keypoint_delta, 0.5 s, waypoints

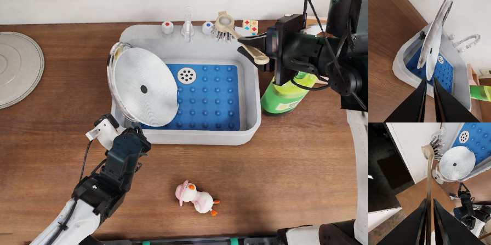R 110 458 326, -71 49 50, 10 78 -61, 14. L -122 740 269, 6 52 85, 70 -63 33, 13. Camera 894, 1 93 36, 100 -1 0

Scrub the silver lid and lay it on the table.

R500500500501510492499489509 L500502499501498500494503497
